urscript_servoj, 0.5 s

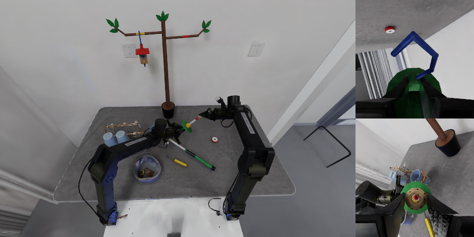R joints -4 100 98 -48 -60 4, 433 -187 302, 36 84 -41, 44 -54 -72, 32. L joints -36 108 76 11 21 -156, 414 -82 204, 47 -81 -36, 88 41 24, 16. Camera -125 -22 880, 68 -3 -73, -4 -100 1
servoj([-0.0732, 1.7463, 1.7189, -0.8355, -1.0475, 0.0631]) # right
rq_move(168) # right
servoj([-0.6368, 1.8852, 1.3288, 0.1902, 0.3700, -2.7190]) # left
rq_move(212) # left

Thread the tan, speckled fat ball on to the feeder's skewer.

servoj([0.0012, 1.6951, 1.5522, -0.6298, -0.9843, 0.1689]) # right
rq_move(255) # right
servoj([-0.6368, 1.8852, 1.3288, 0.1901, 0.3728, -2.7186]) # left
rq_move(255) # left
